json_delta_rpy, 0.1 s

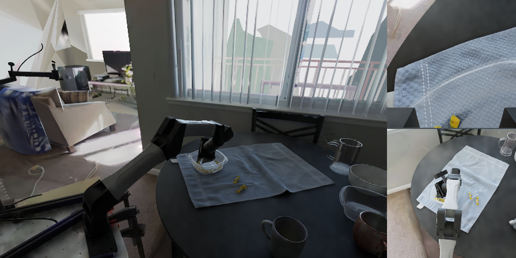R 509 187 23, 3 70 -71, 83 -41 -37, 26. Camera 7 -527 587, 50 77 -40, 84 -54 0

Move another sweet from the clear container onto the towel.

{"arm": {"grip": 0.34}}
